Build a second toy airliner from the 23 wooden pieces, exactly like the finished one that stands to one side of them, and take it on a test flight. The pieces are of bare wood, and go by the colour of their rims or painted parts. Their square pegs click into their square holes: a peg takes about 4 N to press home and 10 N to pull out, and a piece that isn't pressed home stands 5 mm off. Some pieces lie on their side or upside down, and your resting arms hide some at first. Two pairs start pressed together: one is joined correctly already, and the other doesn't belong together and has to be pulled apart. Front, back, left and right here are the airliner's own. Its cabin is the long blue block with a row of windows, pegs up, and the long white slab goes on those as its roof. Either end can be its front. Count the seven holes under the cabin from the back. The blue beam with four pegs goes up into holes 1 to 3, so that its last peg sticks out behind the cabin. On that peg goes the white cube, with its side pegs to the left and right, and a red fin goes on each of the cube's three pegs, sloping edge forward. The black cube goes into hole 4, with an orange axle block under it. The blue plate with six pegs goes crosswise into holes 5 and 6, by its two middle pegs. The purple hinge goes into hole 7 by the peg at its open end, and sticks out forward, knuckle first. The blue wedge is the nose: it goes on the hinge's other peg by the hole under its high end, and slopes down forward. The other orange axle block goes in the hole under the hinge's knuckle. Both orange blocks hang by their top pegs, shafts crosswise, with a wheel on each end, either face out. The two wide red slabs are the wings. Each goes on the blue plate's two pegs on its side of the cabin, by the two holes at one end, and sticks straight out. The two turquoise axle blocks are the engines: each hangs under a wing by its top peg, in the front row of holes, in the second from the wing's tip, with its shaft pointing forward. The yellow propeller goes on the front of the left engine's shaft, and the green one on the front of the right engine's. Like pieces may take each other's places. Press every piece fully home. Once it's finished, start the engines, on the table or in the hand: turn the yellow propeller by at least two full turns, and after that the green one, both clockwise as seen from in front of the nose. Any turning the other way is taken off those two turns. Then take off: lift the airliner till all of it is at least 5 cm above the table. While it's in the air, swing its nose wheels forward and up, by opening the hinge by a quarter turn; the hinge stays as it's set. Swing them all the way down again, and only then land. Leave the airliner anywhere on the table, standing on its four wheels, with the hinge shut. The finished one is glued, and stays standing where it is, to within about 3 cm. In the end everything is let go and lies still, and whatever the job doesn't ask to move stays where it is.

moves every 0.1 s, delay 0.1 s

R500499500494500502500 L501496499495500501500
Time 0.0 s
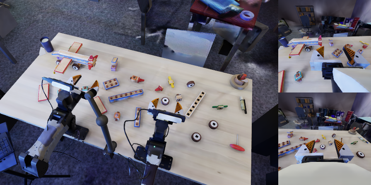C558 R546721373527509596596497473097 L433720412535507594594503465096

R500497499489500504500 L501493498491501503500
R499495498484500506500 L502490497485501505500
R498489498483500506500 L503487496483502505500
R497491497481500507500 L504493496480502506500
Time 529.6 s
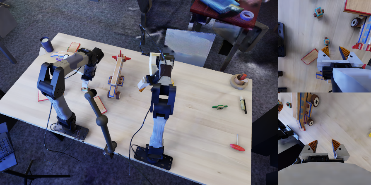C558 R518733397455589497584543532071 L425740422468594515511488599056

L490524482489493502500
L490525482489493502500
L490522482489494502500
L491519483489495502500
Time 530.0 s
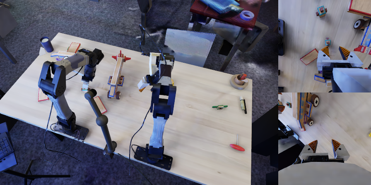C558 R518733397455589497584543532071 L424743422467594511505490599056

L492516484490497502500
L493515484490498502500
L493513484491498501500
L493513484491498501500
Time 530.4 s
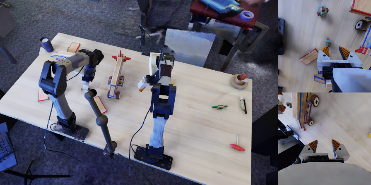C558 R518733397455589497584543532071 L424744421467594510504491600056

L493512485491498502500
L495508488493499502500
L497504492496500501500
L498500495
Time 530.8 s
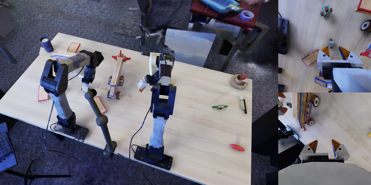C558 R518733397455589497584543532071 L422748418466594503502498600056

L499499497
L499498500
L500498501
L500498501
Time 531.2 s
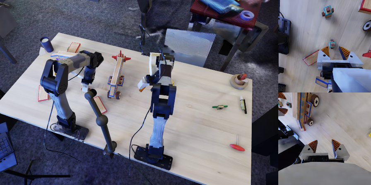C558 R518733397455589497584543532071 L422748417466594501502500600056

L500498501
L500498501
L500498501
L500498501
L500498501
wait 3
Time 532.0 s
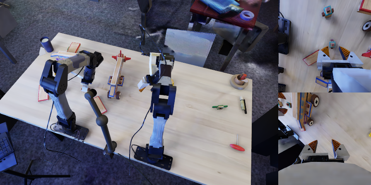C558 R518733397455589497584543532071 L422748417466594502502499600056

hold
L497506501500499500500
L494512501
L492517501
L494518503
L497516506501500500500
L500511507
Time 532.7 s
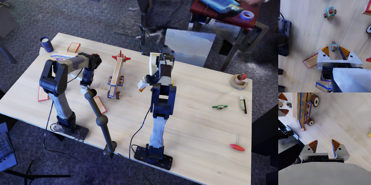C558 R518733397455589497584543532071 L419752416465594500500500600056

L500510507
L498513504
L497515503
L497516502
